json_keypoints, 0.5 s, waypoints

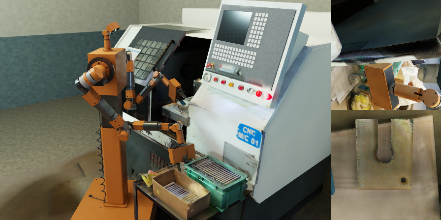R 522 -296 47, 15 -19 -97, -81 -59 -1, 58. L 490 118 367, 62 -68 -39, 7 -45 89, 61. Camera 571 -1833 1004, -10 93 -34, 99 11 0
{"right": {"points": [503.2, -273.3, 163.6, 552.9, -273.4, 47.7, 490.1, -319.0, 46.8]}, "left": {"points": [415.9, 199.5, 413.4, 492.9, 99.7, 402.5, 487.4, 135.9, 330.6]}}

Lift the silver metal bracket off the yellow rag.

{"right": {"points": [511.9, -282.6, 136.2, 557.7, -278.0, 18.8, 495.2, -323.7, 18.2]}, "left": {"points": [418.3, 201.9, 418.2, 495.1, 101.8, 407.1, 489.7, 138.4, 335.2]}}
